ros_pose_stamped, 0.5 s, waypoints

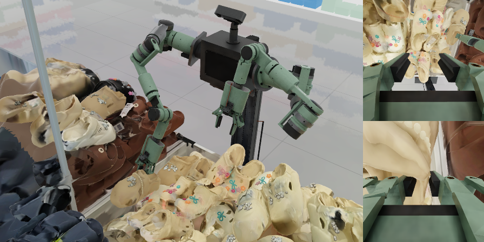R 558 -52 961, 40 -15 -90, -7 -99 14, 25. L 388 289 1301, 19 -10 -98, 13 -98 13, 55. Camera 1489 1050 2248, -61 -55 -56, -67 74 0
right_pose: {position: {x: 0.5575, y: -0.0521, z: 0.9609}, orientation: {x: 0.975, y: -0.021, z: 0.209, w: 0.074}}
right_gripper: {position: 0.0249}
left_pose: {position: {x: 0.3878, y: 0.2891, z: 1.3014}, orientation: {x: 0.992, y: 0.072, z: 0.090, w: 0.058}}
left_gripper: {position: 0.0554}

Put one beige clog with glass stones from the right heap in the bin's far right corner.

right_pose: {position: {x: 0.5562, y: -0.0555, z: 0.9364}, orientation: {x: 0.976, y: -0.018, z: 0.206, w: 0.072}}
right_gripper: {position: 0.0000}
left_pose: {position: {x: 0.3869, y: 0.2885, z: 1.2992}, orientation: {x: 0.992, y: 0.074, z: 0.090, w: 0.057}}
left_gripper: {position: 0.0557}
